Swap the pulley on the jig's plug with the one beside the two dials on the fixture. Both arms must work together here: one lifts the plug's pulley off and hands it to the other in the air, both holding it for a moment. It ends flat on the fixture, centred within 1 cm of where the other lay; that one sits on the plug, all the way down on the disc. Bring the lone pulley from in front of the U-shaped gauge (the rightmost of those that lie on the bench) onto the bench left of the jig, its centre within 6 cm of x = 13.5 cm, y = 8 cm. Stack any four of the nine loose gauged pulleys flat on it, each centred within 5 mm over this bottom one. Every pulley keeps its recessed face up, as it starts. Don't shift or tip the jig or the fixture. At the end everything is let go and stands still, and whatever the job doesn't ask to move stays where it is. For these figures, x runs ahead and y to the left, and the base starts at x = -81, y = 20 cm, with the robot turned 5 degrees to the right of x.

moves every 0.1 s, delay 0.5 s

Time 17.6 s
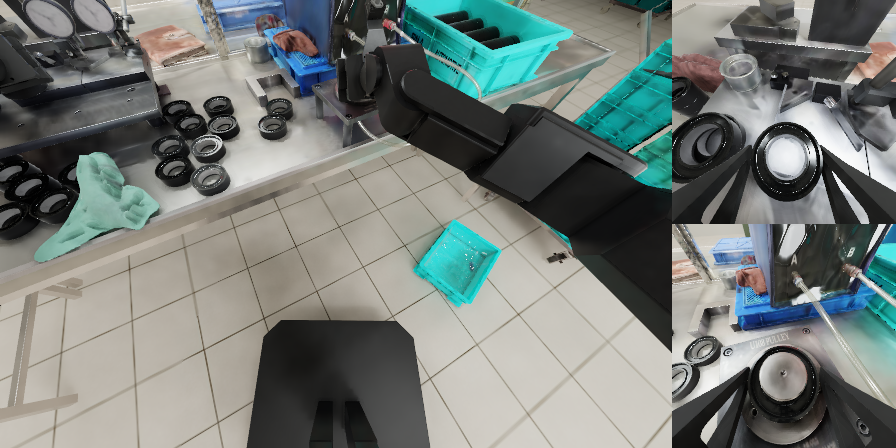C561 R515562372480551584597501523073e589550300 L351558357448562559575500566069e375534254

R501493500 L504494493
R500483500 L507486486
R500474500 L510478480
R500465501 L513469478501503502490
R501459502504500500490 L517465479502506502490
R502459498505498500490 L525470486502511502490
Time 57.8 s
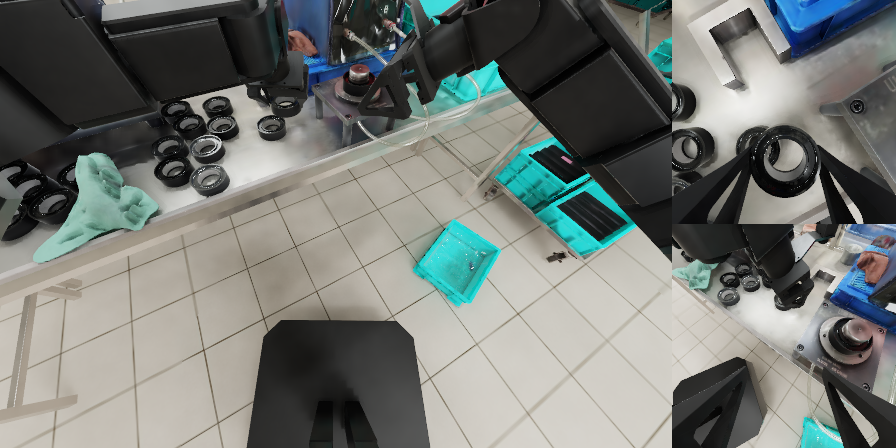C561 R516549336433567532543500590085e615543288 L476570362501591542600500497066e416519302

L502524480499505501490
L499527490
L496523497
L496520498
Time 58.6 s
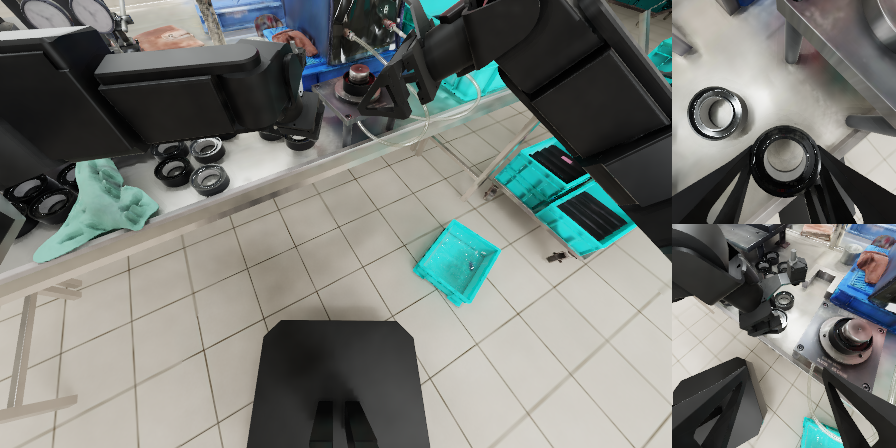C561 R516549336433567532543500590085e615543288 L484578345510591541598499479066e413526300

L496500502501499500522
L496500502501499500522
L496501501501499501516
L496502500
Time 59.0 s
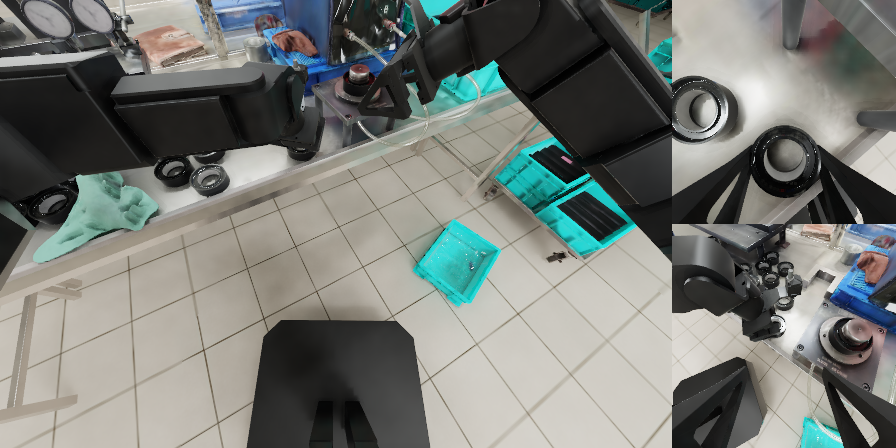C561 R516549336433567532543500590085e615543288 L484583345510591541598499479066e413529300

L497501499
L498501499
L498501499
L498496500
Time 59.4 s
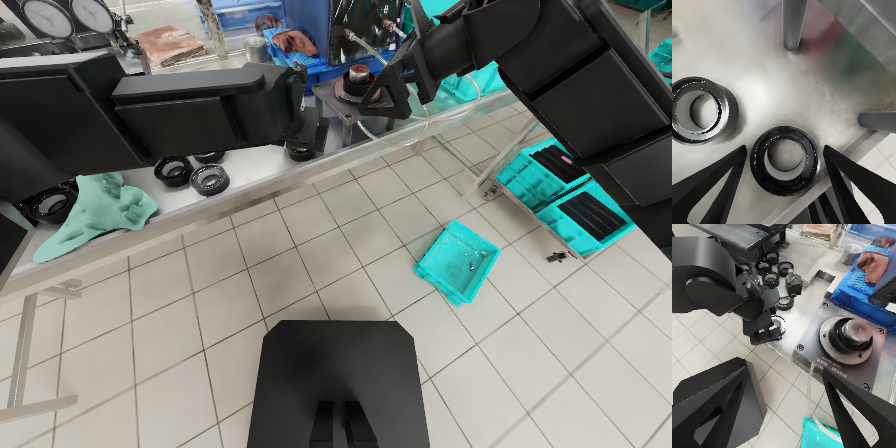C561 R516549336433567532543500590085e615543288 L484583345510590541598499479086e413530300

L498490500
L499476501
L500463502
L500460505502506499500e492479497
L498469505501510499500e487484493
L491481508501511499500
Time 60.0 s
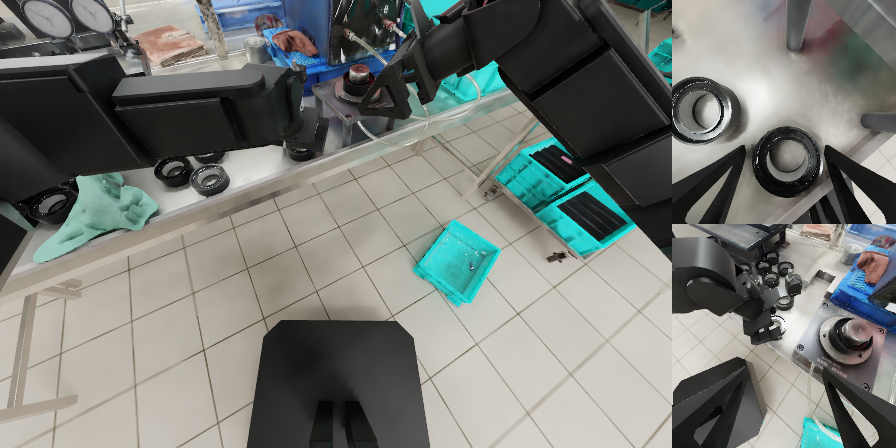C561 R516549336433567532543500590085e615543288 L484583345509591541598500480087e413529300

L489487511501515499500
L486489515501515499500
L482491518502513499500
L484490519502514499500
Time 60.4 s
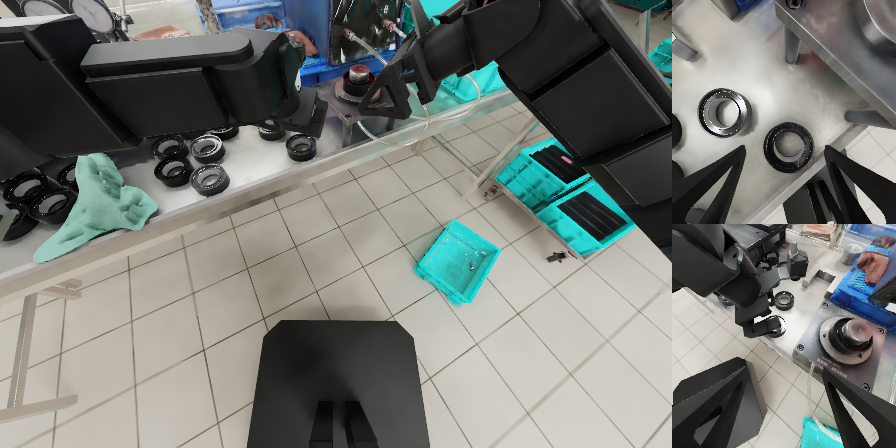C561 R516549336433567532543500590085e615543288 L483574345510591540597501474087e411523299

L484490518501515500500
L484489520501514500500
L484489520501514499500
L483490520502514499500
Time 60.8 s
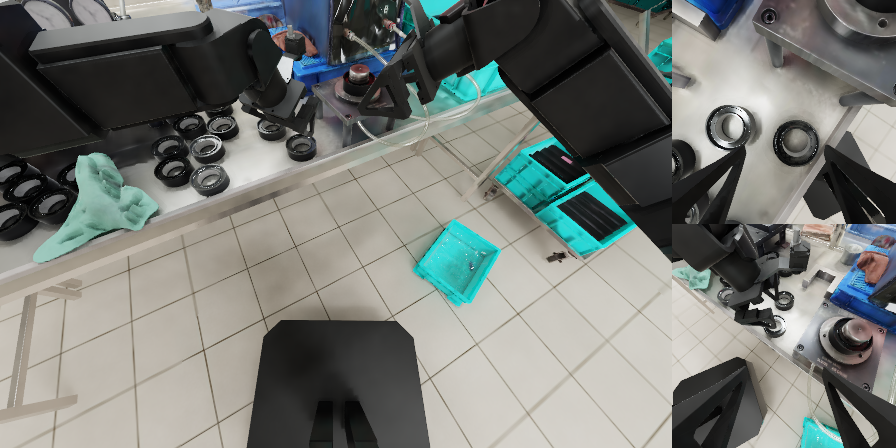C561 R516549336433567532543500590085e615543288 L480572347521591535586500450087e404521294

L482490520502513499500
L483490520501513500500
L484491520501514500500e505498505
L486493520501513499500e509500507
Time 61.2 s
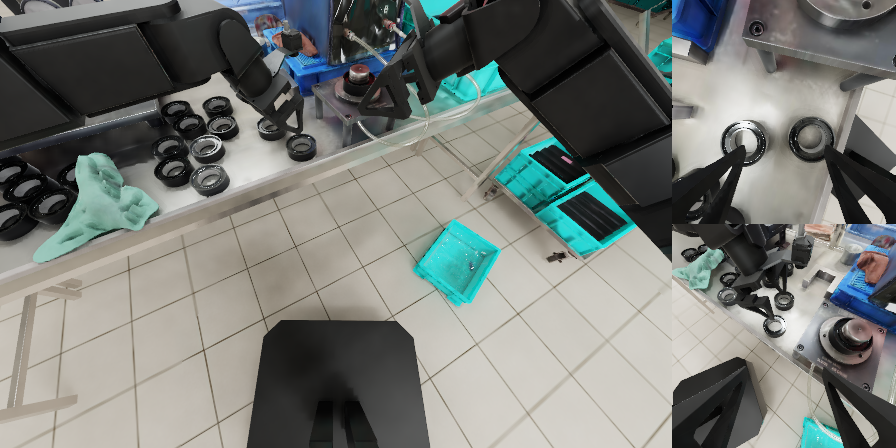C561 R516549336433567532543500590085e615543288 L477572351530591528569500427087e400519291

L492496519501512499500
L497505514500507500500
L500507511501502500500
L502507505501502499500
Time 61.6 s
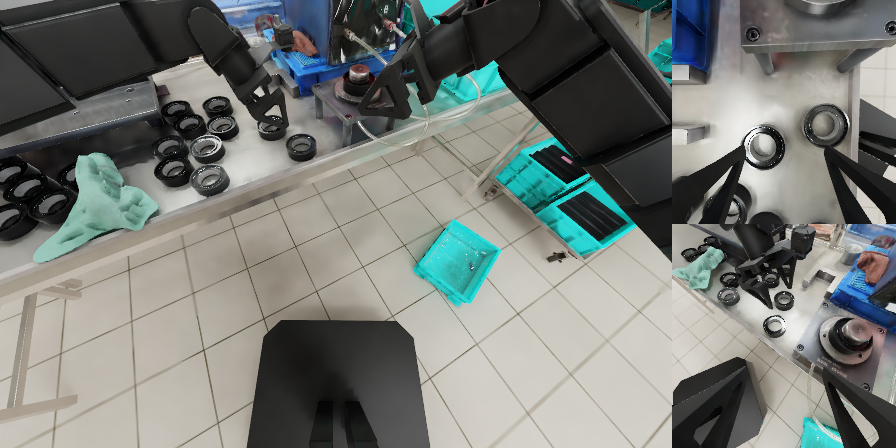C561 R516549336433567532543500590085e615543288 L471570355536591519548500412087e399518291

L504509502499502499500
L504507503
L506505503
L506506502
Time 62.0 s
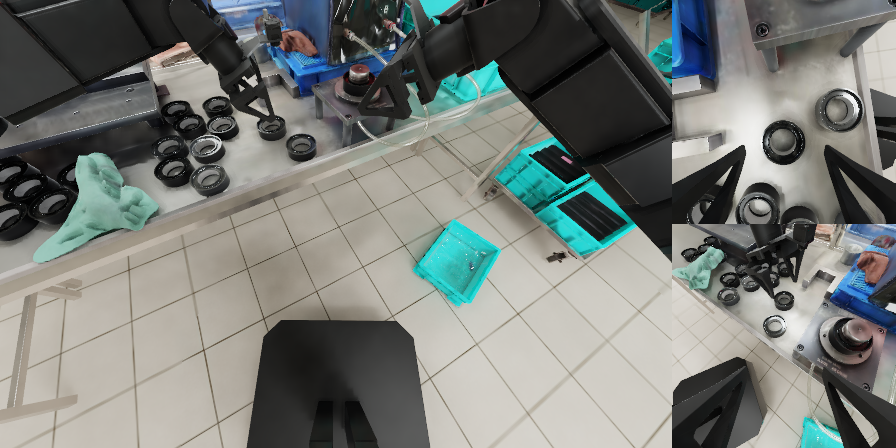C561 R516549336433567532543500590085e615543288 L466570360539591515534501406087e402518293

L505507500
L505506500
L506503501
L506501501
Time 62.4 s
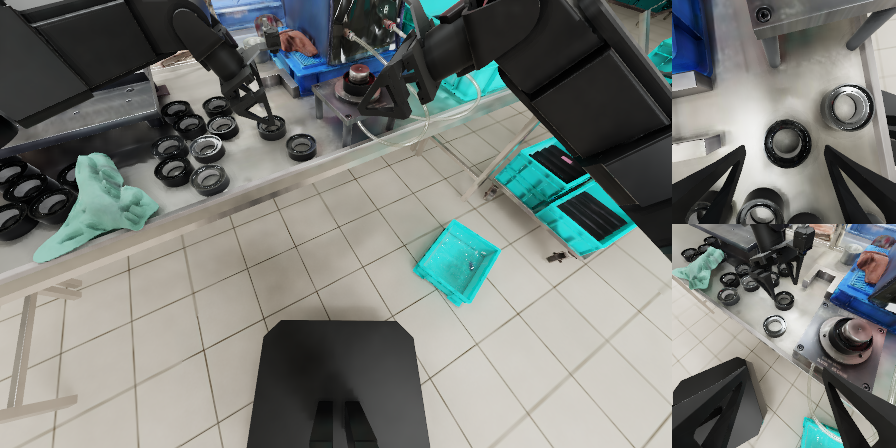C561 R516549336433567532543500590085e615543288 L466573361540591514533500406087e402519293

L506500501
L506500501
L505500501
L506500501
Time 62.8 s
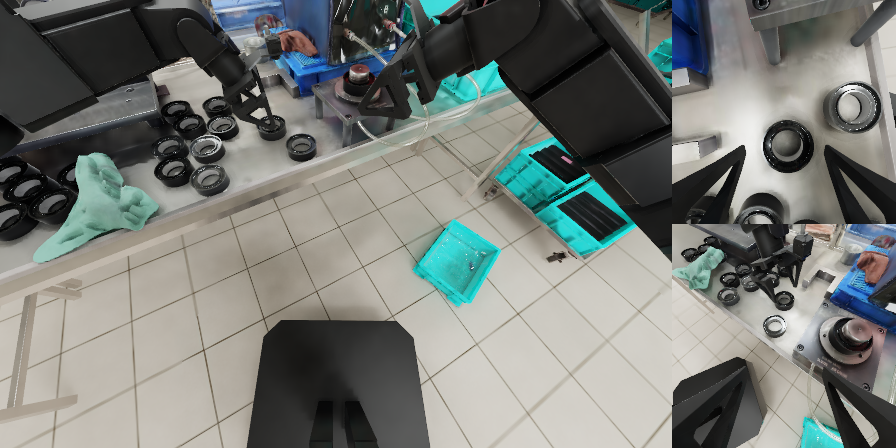C561 R516549336433567532543500590085e615543288 L465576361540591514533500406087e403520293

L504500500
hold
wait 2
L500501500
L500503500
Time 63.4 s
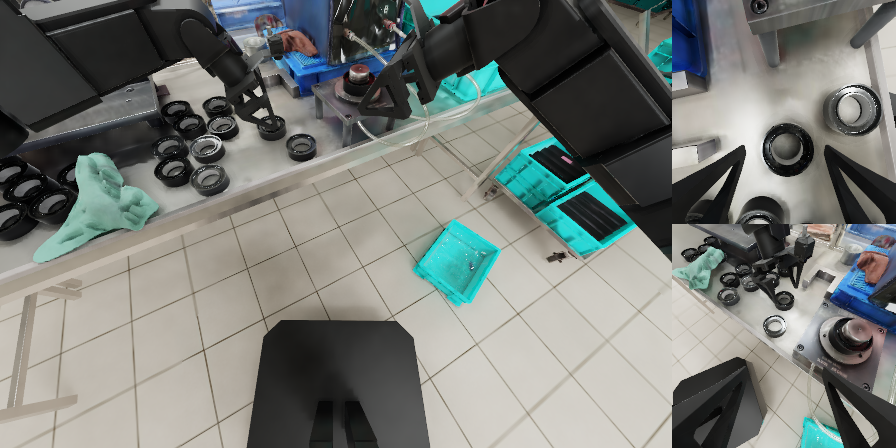C561 R516549336433567532543500590085e615543288 L467576361540591514532500405087e403520294

L499508499
L499512499
L499514498
L499513498
L500509498
L500506499
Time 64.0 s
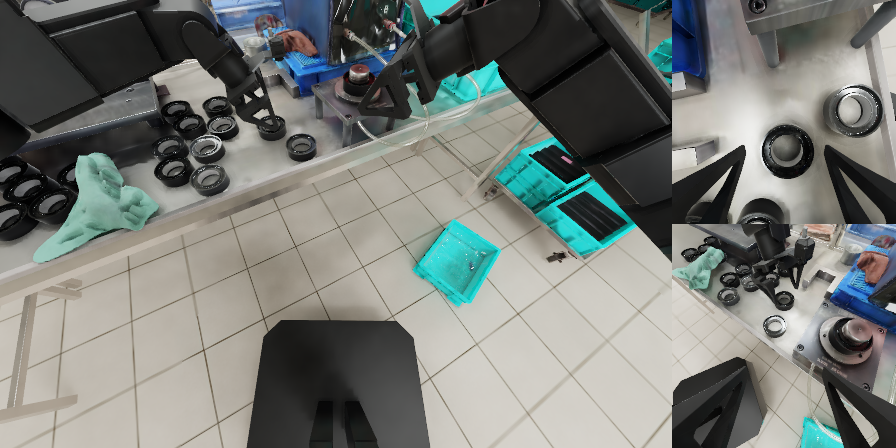C561 R516549336433567532543500590085e615543288 L467577361540591514532500405087e403521294

hold
hold
L500499500500501500468
L500499500501501500468
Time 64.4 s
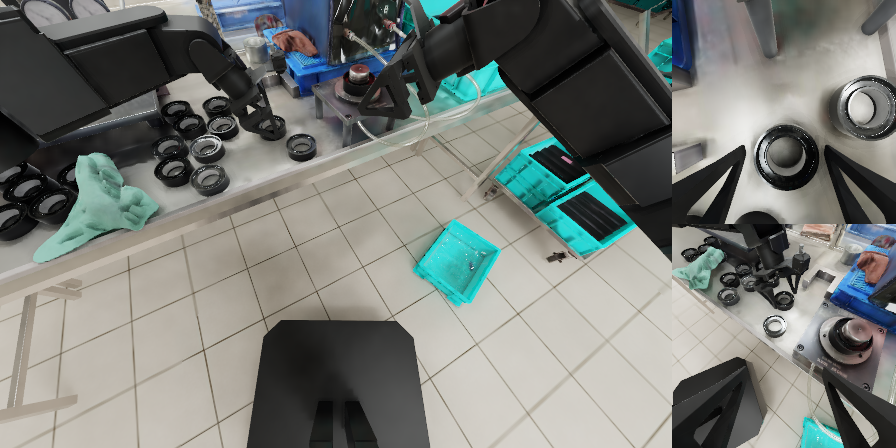C561 R516549336433567532543500590085e615543288 L466582360540591514532500405087e403523294

L500499501501500500481
L500499499500500500489
L500499499500500500489
L500499499500501500489
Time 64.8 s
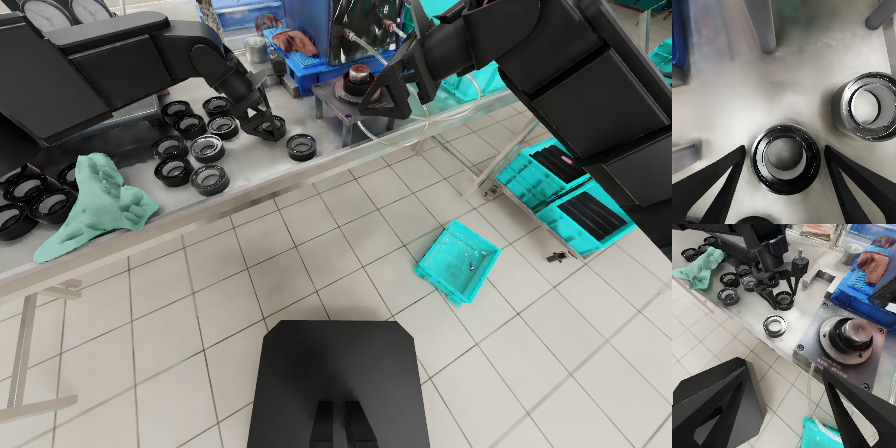C561 R516549336433567532543500590085e615543288 L466583360540591514532500405080e403524294

L500494500
L500488500
L501474500500499500490
L501461501
L508455496504495499490
L510458491504490499490
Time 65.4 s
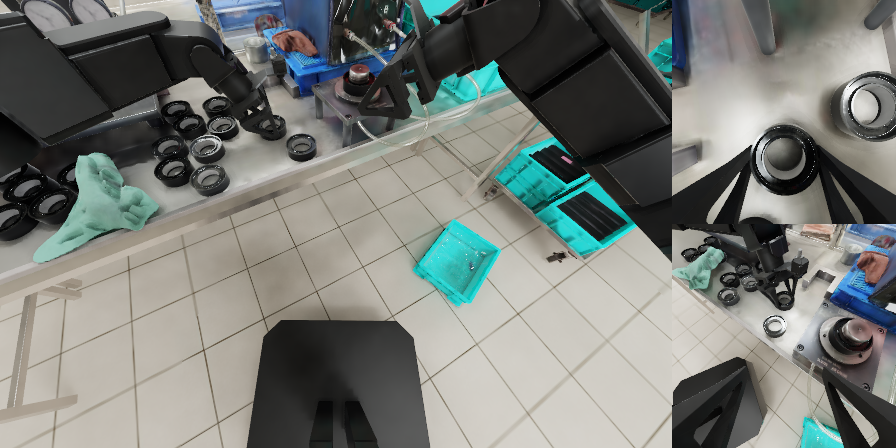C561 R516549336433567532543500590085e615543288 L466583360540591514532500405067e403523294

L512471476502489499490
L515480472502487499490e483502484
L517485466502488499490e484505485
L518491464502487498490
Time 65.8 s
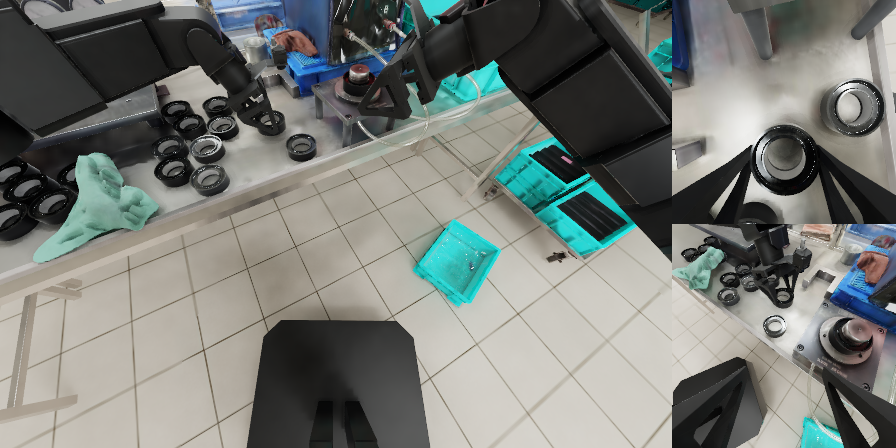C561 R516549336433567532543500590085e615543288 L467575360538592514538499408067e402521293

L516495462501487499490
L515493464502488500490
L511492476502495500490
L512497481501497499490
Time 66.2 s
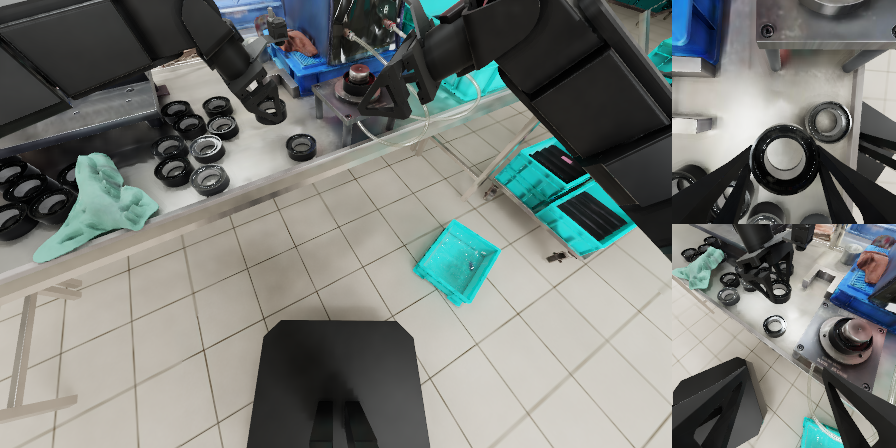C561 R516549336433567532543500590085e615543288 L470568354534591523557499418067e398519289

L509501487501491499490
L510502487501496499490
L514503493
L510504501e507497507
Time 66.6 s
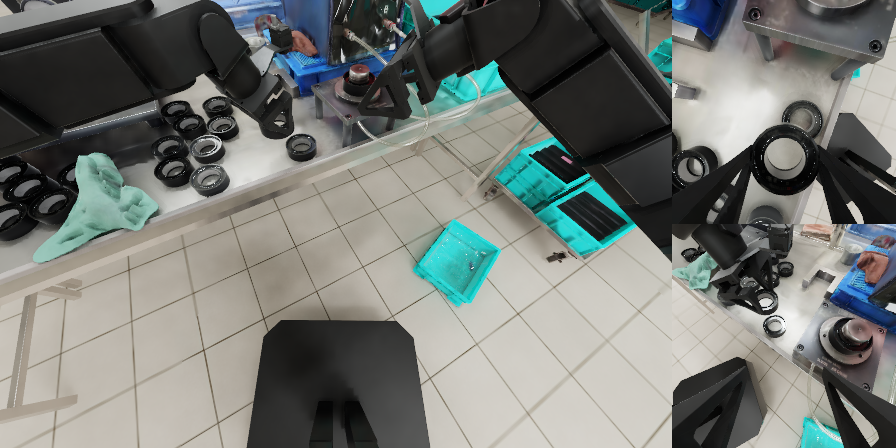C561 R516549336433567532543500590085e615543288 L475568342528591530574500432067e395521287

L508505505500500500490e508497507
L505504504
L504499508
L503499508
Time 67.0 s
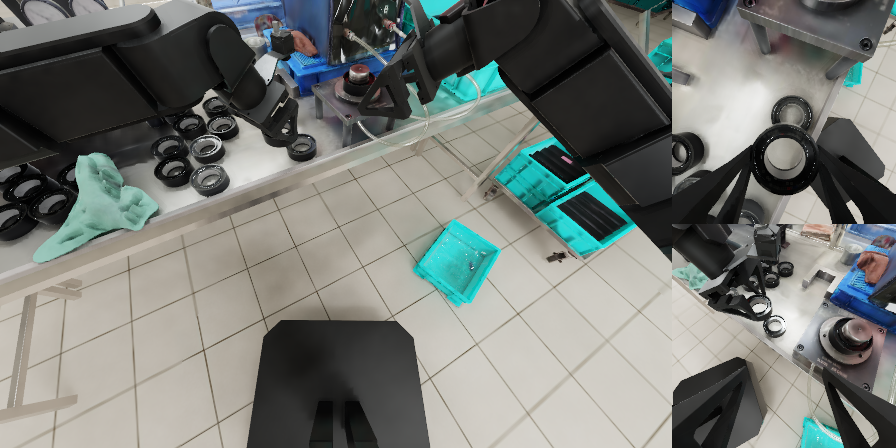C561 R516549336433567532543500590085e615543288 L477568338525591533580500440067e396523288

L503501508
L504501508
L502500506
L501499504
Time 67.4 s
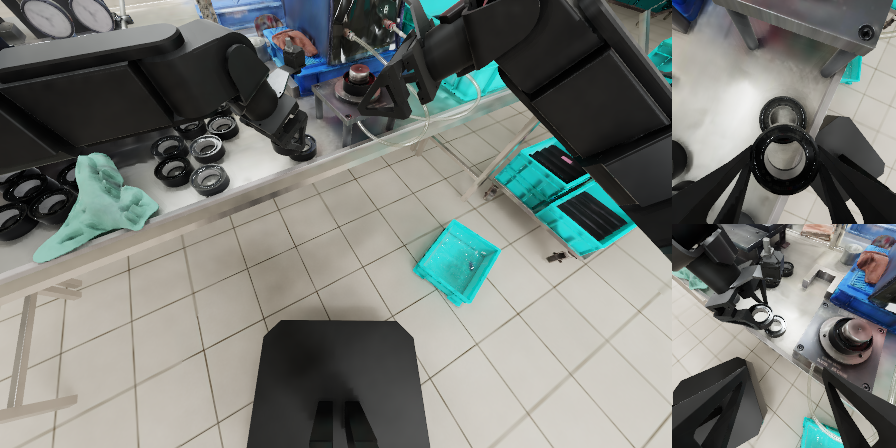C561 R516549336433567532543500590085e615543288 L480573337525592531579499439067e398523290

L501499503
L501498503
L501498503
L501499502
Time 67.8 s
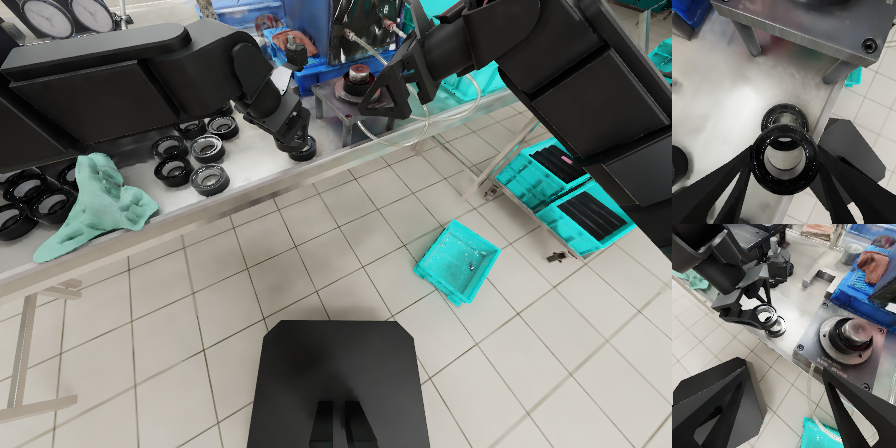C561 R516549336433567532543500590085e615543288 L481573340525591533580499440067e400524291

hold
hold
hold
hold
L501500501
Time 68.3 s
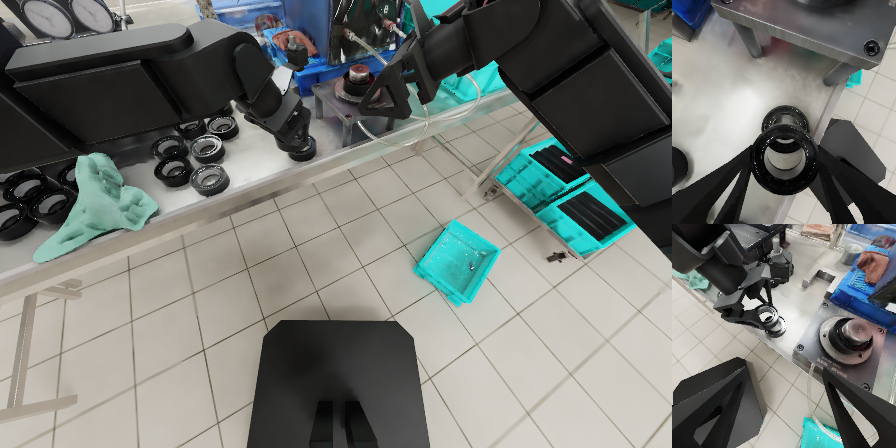C561 R516549336433567532543500590085e615543288 L481573340525591533580500440067e400524291

L502501502
L504503504
L505506506
L504505504
L502505503
L502504504
L503506504
L503505502
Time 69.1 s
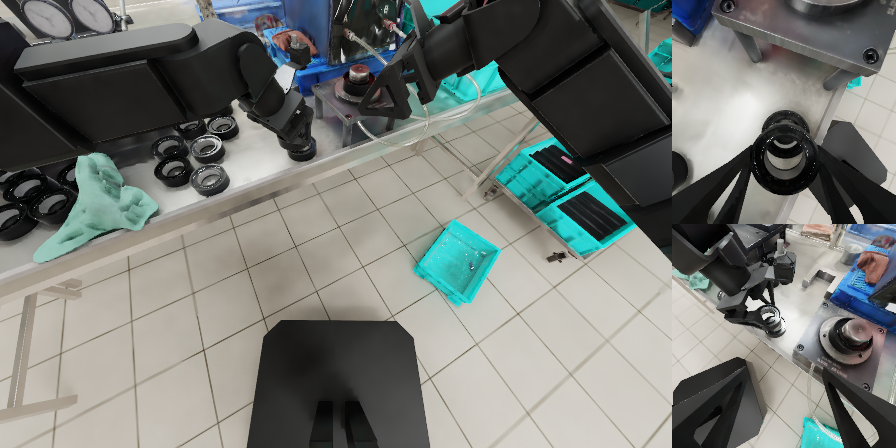C561 R516549336433567532543500590085e615543288 L483573342526590534580500439067e401524292

L501505501
L501505501
L500505501
L500504499
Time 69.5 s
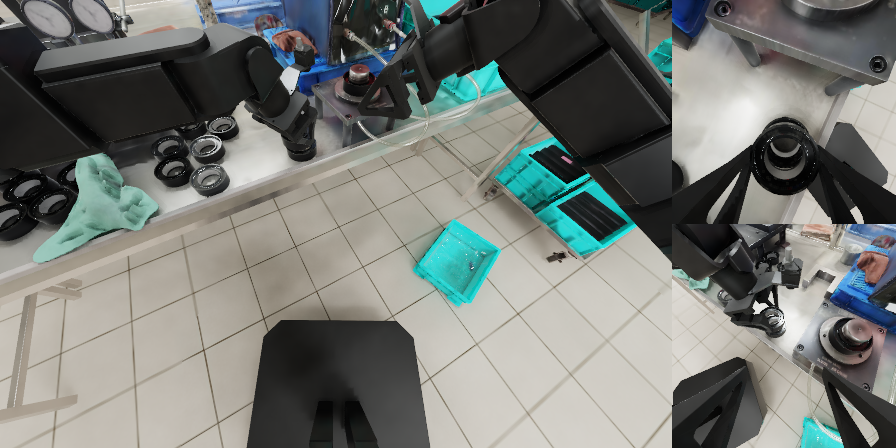C561 R516549336433567532543500590085e615543288 L484575344526590534580500440067e403525293

L499502500
hold
hold
hold
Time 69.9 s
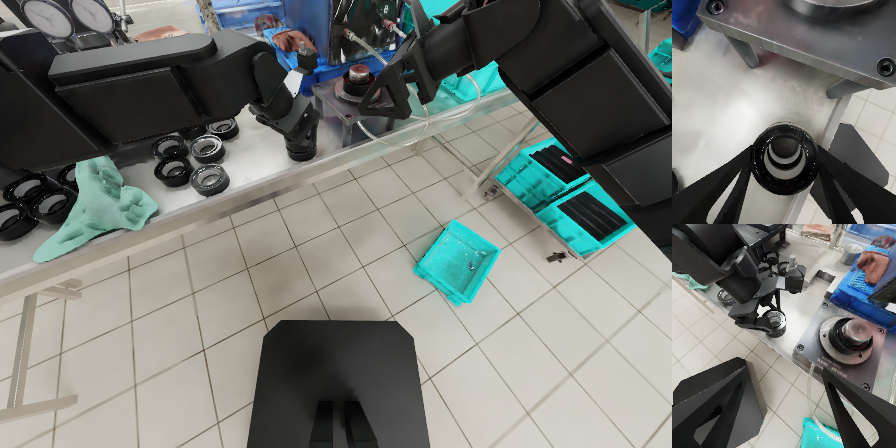C561 R516549336433567532543500590085e615543288 L485577344526591534580500440067e404526294

hold
L500501500
L500502500
L500502500
L500502499
L500501499500499500531
L500501499500499500531
L501501498500500500522
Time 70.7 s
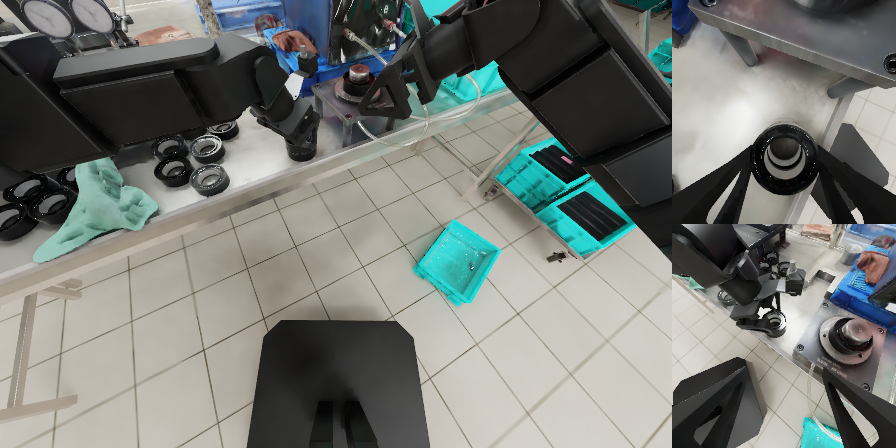C561 R516549336433567532543500590085e615543288 L485577344526591534580500440067e404526294

L501501498
L501501498
hold
hold
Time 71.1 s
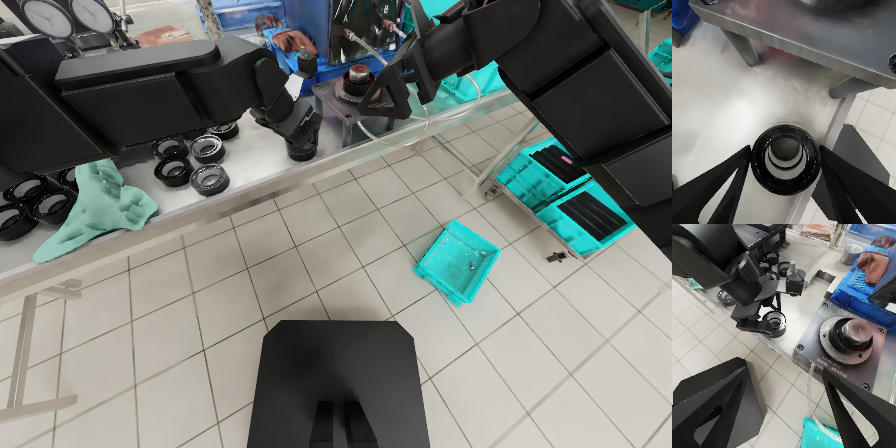C561 R516549336433567532543500590085e615543288 L485578345526590534580500440083e404527294

L501494500
L500488500
L500473500
L500459501
L492459497503506499500
L481467492503510499500
L465485486501510500500
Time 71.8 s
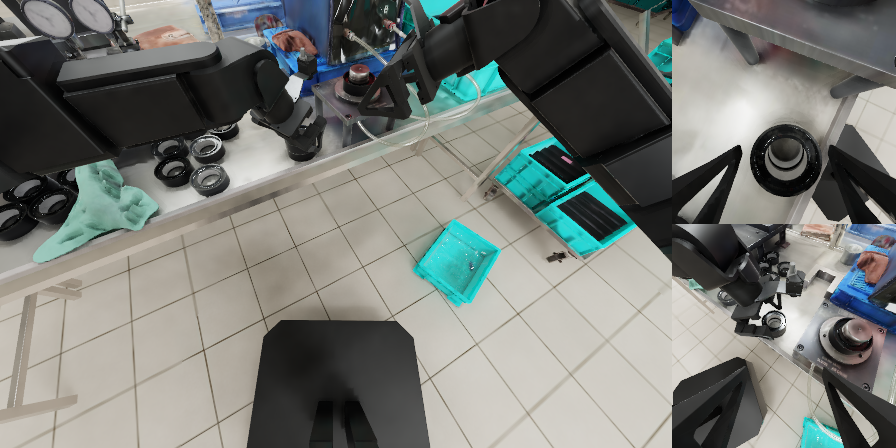C561 R516549336433567532543500590085e615543288 L484578344525591534581500441096e404526294

L460491486501510500500
L466494487501509499500
L468495486501510499500
L466497484501512499500
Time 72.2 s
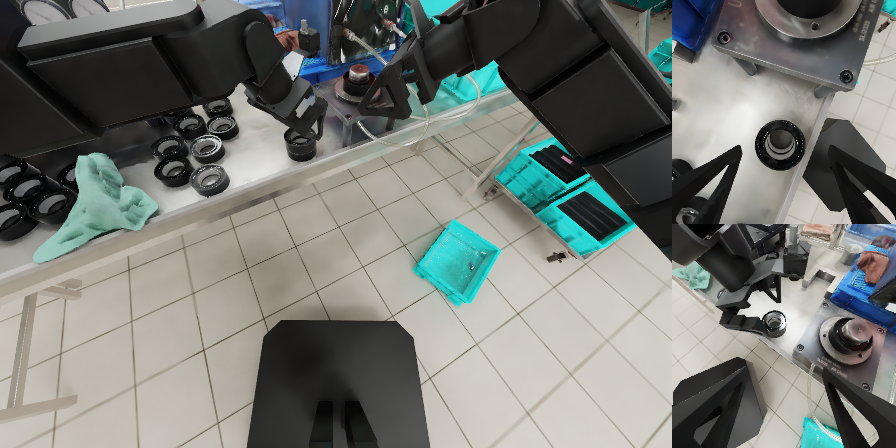C561 R516549336433567532543500590085e615543288 L485569342527591531576500434096e402522293

L464498486501510500500
L463500486500508500500
L464500486500510499500
L462501489500508500500
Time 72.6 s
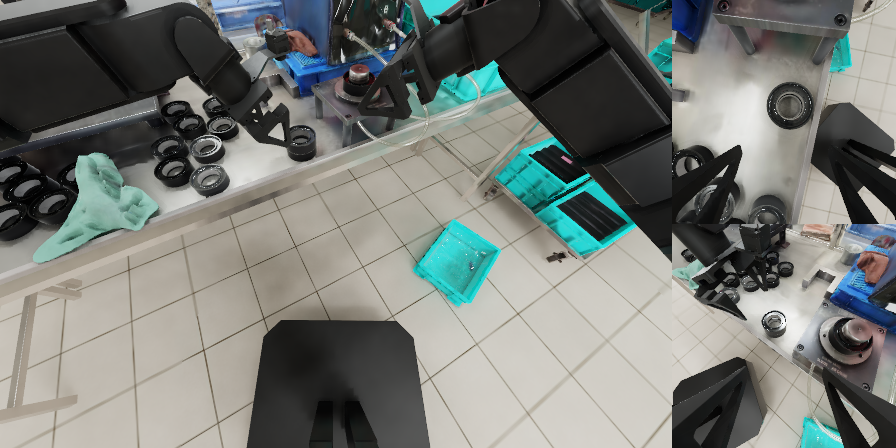C561 R516549336433567532543500590085e615543288 L472567336532591526562500422096e390519282

L461501490500507500500
L465502489500508500500
L466503492500505500500
L476501498500501500500
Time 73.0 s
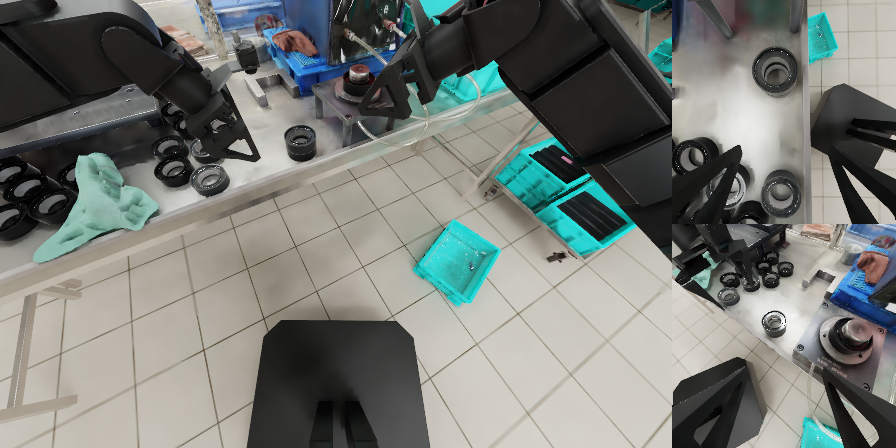C561 R516549336433567532543500590085e615543288 L462567328538591519543501410096e382517271

L483506499500500501487
L487510498500501500487
L487511498499500500492
L485508500500499501500
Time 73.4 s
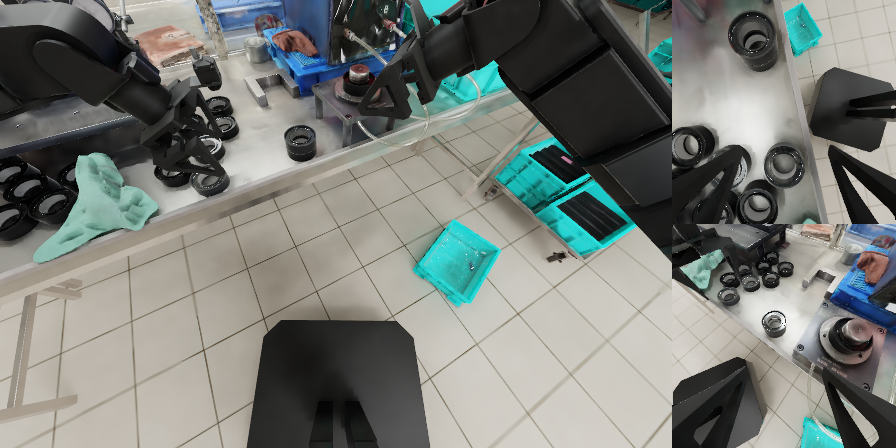C561 R516549336433567532543500590085e615543288 L449569321541590511526500403096e377516262

L488505500
L489503500
L491503501
L492504502
